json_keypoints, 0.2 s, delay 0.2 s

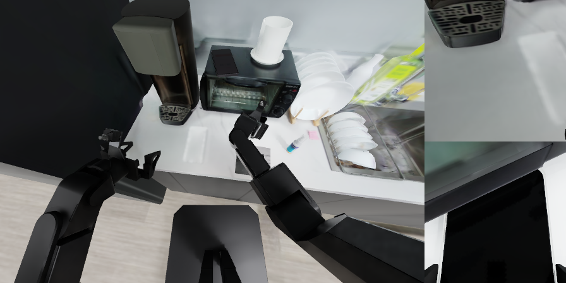R 587 -159 14, 55 -41 -73, -59 -81 0, 75. L 404 243 133, 81 -26 -53, -31 -95 0, 99. Base. Camera 217 26 510, 50 0 -87, 0 -100 0
{"right": {"points": [520.0, -110.3, 101.1, 614.6, -120.5, 13.8, 558.6, -197.5, 14.0]}, "left": {"points": [307.2, 273.9, 196.6, 385.3, 186.1, 132.3, 422.2, 299.3, 132.8]}, "base": [0.0, 0.0, 0.000]}

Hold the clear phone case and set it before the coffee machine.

{"right": {"points": [513.0, -110.5, 106.8, 601.1, -127.2, 17.6, 553.1, -191.4, 18.2]}, "left": {"points": [307.1, 273.8, 196.4, 385.4, 186.1, 132.2, 422.1, 299.4, 132.7]}}
